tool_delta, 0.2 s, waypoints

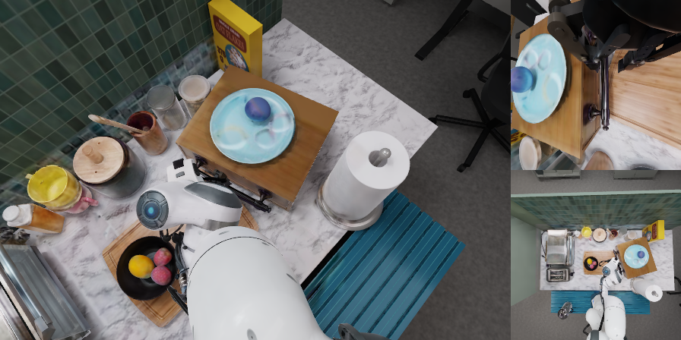R -101 840 252, 21 91 37, -42 42 -80, 47. Camera 938, -1 94 35, 100 1 0

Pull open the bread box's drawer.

R495498517499498501499
